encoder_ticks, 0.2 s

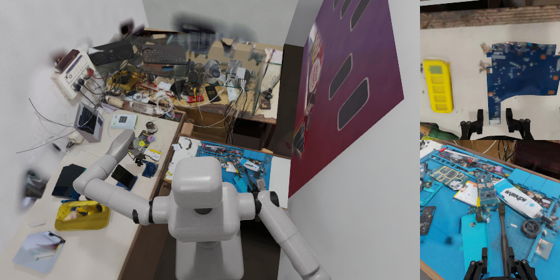R joints -81 29 12 -130 20 -5 3, 183 -271 46, 79 22 -57, 27 -96 0, 29. L joints -80 64 106 -84 1 2 -66, 407 383 14, 0 0 -100, -94 35 0, 35. Camera -193 -19 1330, 48 -2 -88, -6 -100 -1
1121,2381,2187,565,2278,1986,2082,29,1133,2779,3250,1088,2064,2073,1294,35

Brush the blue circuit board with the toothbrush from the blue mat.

1121,2381,2187,565,2278,1986,2082,30,1116,2788,3244,1085,2062,2065,1274,36
